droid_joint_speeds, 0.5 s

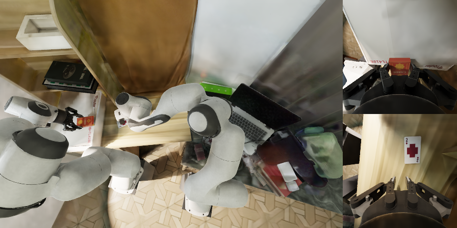R joints 8 45 55 -115 -53 132 -78, 294 280 52, 2 0 -100, 80 59 1, 32. L joints 4 -17 69 -144 -2 120 -89, 168 564 168, 17 -39 -90, 91 41 0, 60. Camera -3 -39 1055, 37 9 -92, 25 -97 1

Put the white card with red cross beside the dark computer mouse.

[-0.03, 0.02, 0.03, 0.00, -0.03, -0.02, 0.01, 0.63, 0.00, 0.00, 0.00, 0.00, 0.00, 0.00, 0.00, 0.62]
